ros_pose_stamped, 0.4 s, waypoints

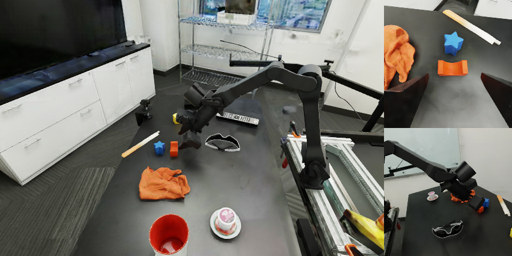R 462 -122 62, 61 8 -78, 13 -99 0, 83. Camera 366 475 581, 7 -79 -61, -100 -9 0
pose: {position: {x: 0.4620, y: -0.1224, z: 0.0618}, orientation: {x: -0.943, y: -0.061, z: -0.328, w: 0.023}}
gripper: {position: 0.0831}

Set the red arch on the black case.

pose: {position: {x: 0.4894, y: -0.1160, z: 0.0167}, orientation: {x: -0.942, y: -0.067, z: -0.327, w: 0.024}}
gripper: {position: 0.0834}
